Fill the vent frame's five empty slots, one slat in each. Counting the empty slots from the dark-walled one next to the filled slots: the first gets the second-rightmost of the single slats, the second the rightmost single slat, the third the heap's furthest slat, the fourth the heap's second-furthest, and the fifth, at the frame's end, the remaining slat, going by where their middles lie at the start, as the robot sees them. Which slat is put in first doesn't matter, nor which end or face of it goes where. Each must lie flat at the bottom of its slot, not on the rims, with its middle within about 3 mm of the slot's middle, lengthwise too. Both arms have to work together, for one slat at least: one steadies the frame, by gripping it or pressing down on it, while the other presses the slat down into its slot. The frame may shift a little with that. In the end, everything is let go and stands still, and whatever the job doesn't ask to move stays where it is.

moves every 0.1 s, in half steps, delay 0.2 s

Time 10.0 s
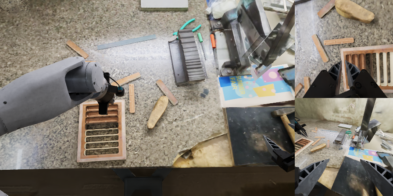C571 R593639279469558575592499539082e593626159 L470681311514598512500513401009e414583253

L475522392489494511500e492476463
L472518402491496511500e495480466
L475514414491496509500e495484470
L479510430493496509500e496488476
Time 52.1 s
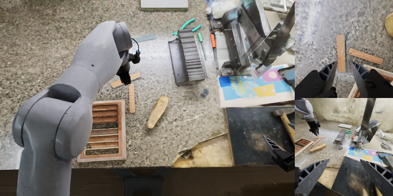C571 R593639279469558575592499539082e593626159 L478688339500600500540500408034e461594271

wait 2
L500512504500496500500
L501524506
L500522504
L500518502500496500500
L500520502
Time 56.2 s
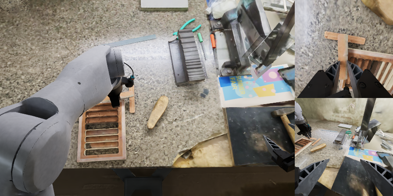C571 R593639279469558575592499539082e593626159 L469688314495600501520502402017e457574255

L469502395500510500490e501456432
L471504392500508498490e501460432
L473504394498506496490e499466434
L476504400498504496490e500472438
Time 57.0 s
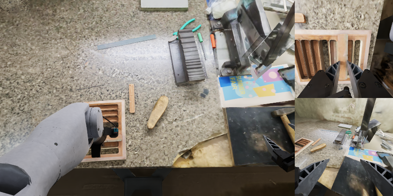C571 R593639279469558575592499539082e593626159 L460690274498600501508501400017e458561232

L495502472e500496484
L497500490e501498494
hold
hold
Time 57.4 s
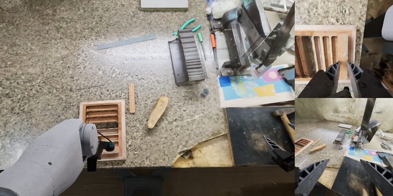C571 R593639279469558575592499539082e593626159 L459690268500600500507500400017e458559227

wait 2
L498504500
L498508500
L500508498
L500506498
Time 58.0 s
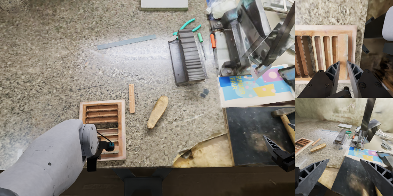C571 R593639279469558575592499539082e593626159 L459691268500600501508501400017e458560227

L500504498498500500514
L500502498498500500507e490500505
Le490500503
hold
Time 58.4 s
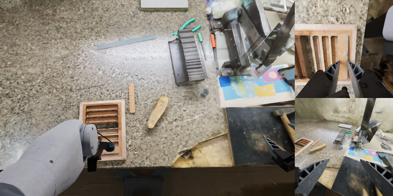C571 R593639279469558575592499539082e593626159 L458692267500600500508500400025e458560228

hold
hold
hold
L500482502500502500511
L502466504500500500511
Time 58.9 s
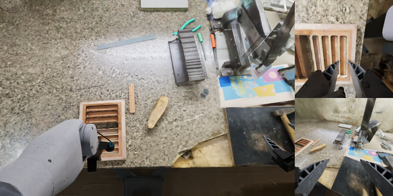C571 R593639279469558575592499539082e593626159 L459692267500600500508500400024e457560228

L503474506502500500506
L502490504
hold
hold
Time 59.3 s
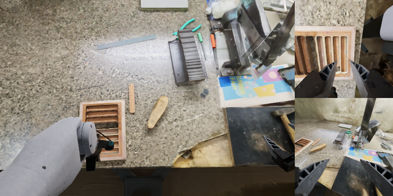C571 R593639279469558575592499539082e593626159 L459688268500600500508500400034e456559224

hold
L502500504500502498500e498500502
L510500521502512498500e499502510
L523498544506524495500e500506524
L537496563505538493500e501508534
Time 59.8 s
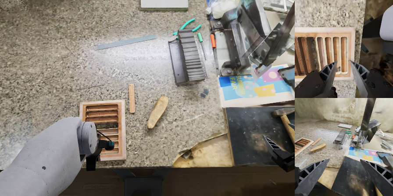C571 R593639279469558575592499539082e593626159 L459687269500600500505500400034e456559225

L546496576507548493500e503514544
L555498583507554493500e505518552
L561500586505560493500e506522558
L563500586506566495500e505528564
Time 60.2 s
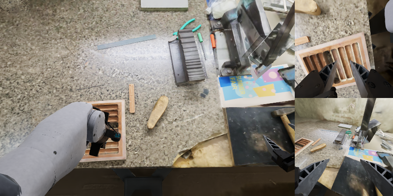C571 R593639279469558575592499539082e593626159 L469686285506600505470507405034e456562234

L563502582504568496500e505532564
L560504576502568498500e505536564
L552506573502566500500e504540562
L543508568502562502500e506542558
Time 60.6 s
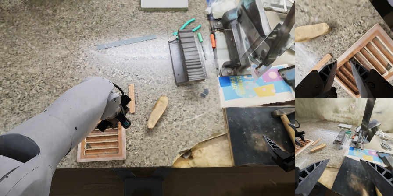C571 R593639279469558575592499539082e593626159 L481686301511599503428510432034e457567246

L531508565503558506500e506542554
L522510558501552508500e505542550
L515510553501544510500e505542544
L509508545501538510500e504538538
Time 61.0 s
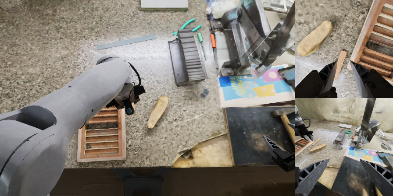C571 R593639279469558575592499539082e593626159 L487687315507600500405507470034e458575256

L506508538501530508500e505532530
L501506528501520506500e504524522
L502504516498512504500e503516514
L501502506e503508506
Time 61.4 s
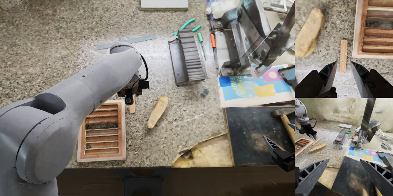C571 R593639279469558575592499539082e593626159 L487688322501600500400501490034e458581262

hold
hold
hold
hold
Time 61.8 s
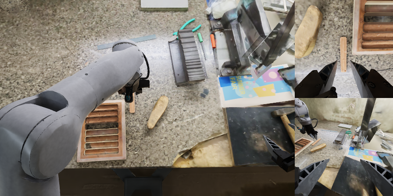C571 R593639279469558575592499539082e594626160 L487688324500600500400500494034e458582263

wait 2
R496502504e504500504
R485510514498494498500e514498515
R467522528496484496500e529494529
R450534541493476495500e545490548
R431546551493470493500e555490563
R411554555491464493500e560490578
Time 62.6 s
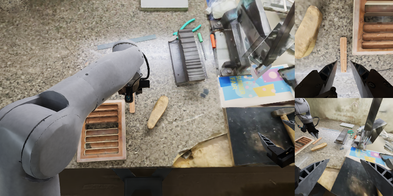C571 R588643284464561571588498547082e599625165 L487688324500600500400500494034e459583263

R391564553491458493500e562492596
R374572549491452493500e560496610
R357576537491448495500e553502623
R342580524492446497500e544508634
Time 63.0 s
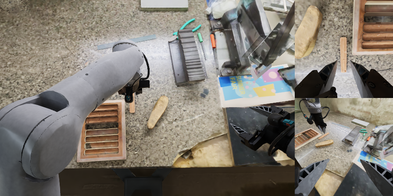C571 R572653293453566559575496566082e608624179 L487688324500600500400500494034e459583263

R332580507492444497500e533514641
R324578488494442499500e519520645
R322574468494442503500e503526644
R324568450494444505500e490532640
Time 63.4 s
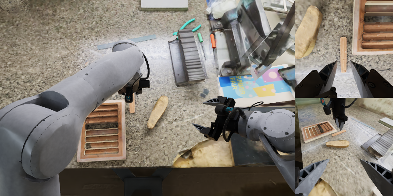C571 R542668298438570535547497588082e616626205 L487688324500600500400500494034e459583263

R331554437499446506500e477536631
R341548420497448508500e468542618
R358540410497452510500e461542605
R376530410497458510500e457538589
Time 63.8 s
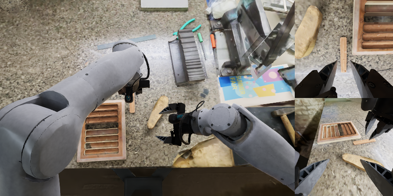C571 R505682286427568505507499600082e613633233 L487688324500600500400500494034e459583263

R397520416497464510500e457534575
R418512426499470510500e462530558
R442508442499478506500e470524541
R464504463498488504500e481514526
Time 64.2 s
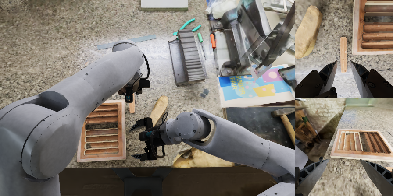C571 R484687271424563486482500598082e606639248 L487688324500600500400500494034e459583263

R484502484e491506511
R495500494
hold
hold
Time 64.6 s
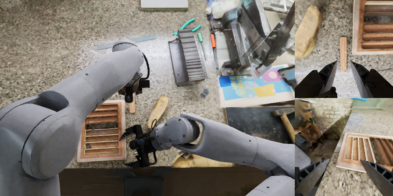C571 R480687266423562482477500597082e603641253 L487688324500600500400500494034e459583263

hold
R498500498500498500460 L500512500
R500502498500500500460 L500524500
R500502500500500500460 L500522498
R500502500500500500460 L500518498e481512512
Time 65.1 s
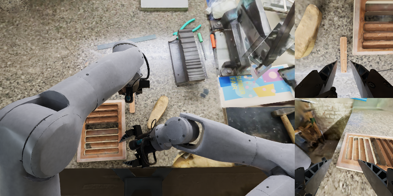C571 R480687266423562481476500597059e603641253 L487690324500600500400500494034e458583264

R502502500500500500463 L498520500e479514514
R502504500500500500479 L504520498
R502504500 L504516498
R502504500 L504510500
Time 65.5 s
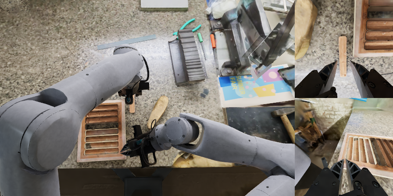C571 R480687266423561482476500597001e603641253 L487694324499600500400499494034e457586266

R502504502 L502506500
R502504502 L502502500502498500476
L502502500502498500476e490502503
L502500498500500500486e490502503
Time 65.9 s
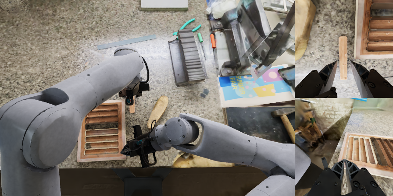C571 R480688266423561481476500597000e603642253 L487696324500600500400500494029e456587267

L502500498498500498493
L502500498498500498493
L502500498500500500494
R500502500 L502488498
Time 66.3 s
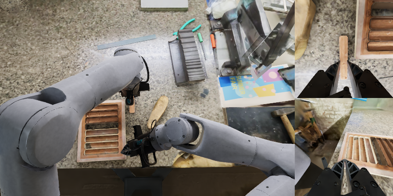C571 R480688266423561482476500597000e603642253 L487696324500600500400500493017e455587267

R500504500 L502476498
R500504500 L502480500
R498504500 L502480500
L500476496
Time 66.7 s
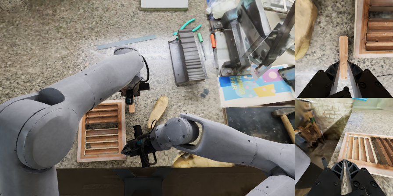C571 R480689266423562482476500597000e603642253 L487693324499600500400499493017e455585266

R498502498 L500472498e481490494
R498502498 L500476498e479494496
L504478498
R498502500 L502480498
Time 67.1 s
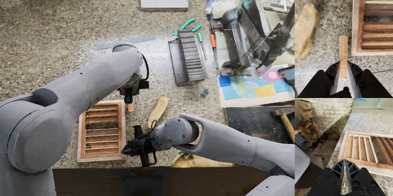C571 R480689266423562482477500597000e603642253 L487689323499600500400499493017e453584265

L500482498
L498486496
L499486494
R498500498 L499488494e480498500
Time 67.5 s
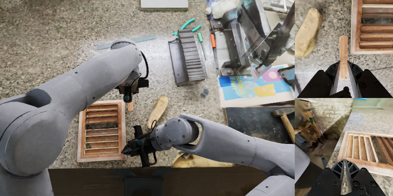C571 R480690266423562482477500597000e603642253 L486686323499600500400499493017e452582264

L500488496e476500500
R500502500 L500490496
L500492496
L500492496
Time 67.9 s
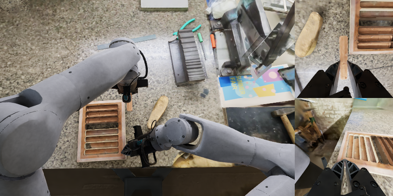C571 R480690266423562482476500597000e603642253 L486684322499600500400499493017e449582264

L500490496
R500500498 L500490496
R500502498 L500492496e482502502
L500492496e480502502
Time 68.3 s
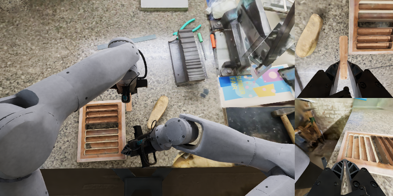C571 R480690266423562482476500597000e603642253 L485682322499600500400499493017e448581263

L502494496
L500494496
L500492498
L500490498
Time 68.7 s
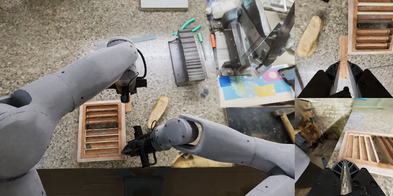C571 R480690266423562482476500597000e603642253 L485681321500600500400500493017e446581263

R500500500 L500490496
L500492496e484502502
L502496498e484504504
hold
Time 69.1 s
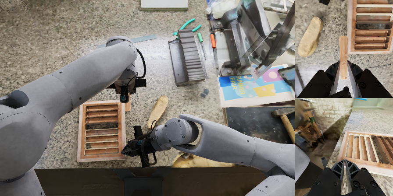C571 R480690266423562482476500597000e603642253 L484680321499600501400499493017e445581263

hold
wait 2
L502500498500498498490e498498498
L503504488498490496490e500494496
L504508476495480494490e503488490
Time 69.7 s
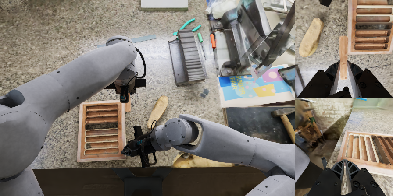C571 R480690266423562482476500597000e603642253 L485680321500600500400500493017e444580263

L501512468495472492490e507482485
L498514462493462493490e510478479
L492514459493454495490e512476477
L484516459494446497490e511474473
